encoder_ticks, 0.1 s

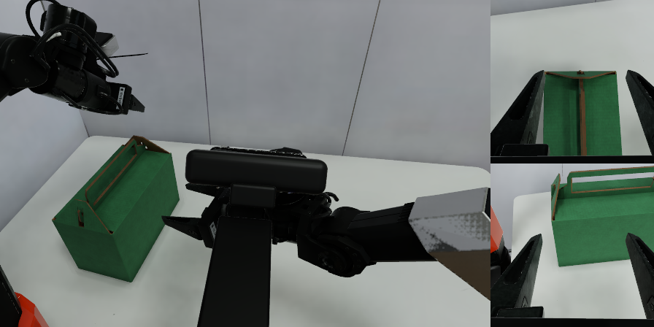R joints 64 99 -58 -32 12 -3, 186 102 223, 24 95 -18, 97 -25 -1, 70. L joints -9 93 -109 53 1 -1, 369 273 282, 74 -9 -66, -12 -99 0, 69. Camera -154 -37 593, 77 10 -63, 13 -99 0
2776,3178,1384,1689,2189,2011,70,1943,3110,807,2648,2055,2033,69

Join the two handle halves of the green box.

done
